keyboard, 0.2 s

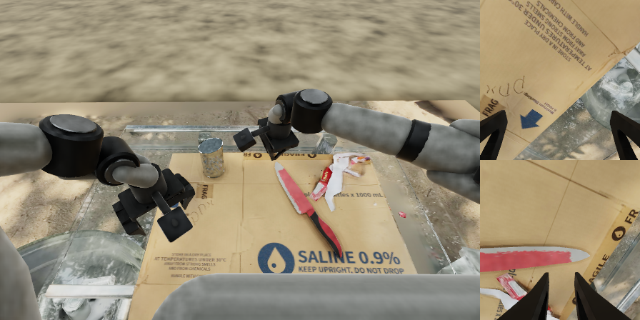R 84 451 459, -5 99 13, -36 -14 92, 22. L -162 435 257, 0 100 0, -77 0 -64, 89. Base. Camera 586, -1 72 69, 100 1 0

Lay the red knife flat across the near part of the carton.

R> d52 f7 s14 k1 e4 z5 L> d1 w1
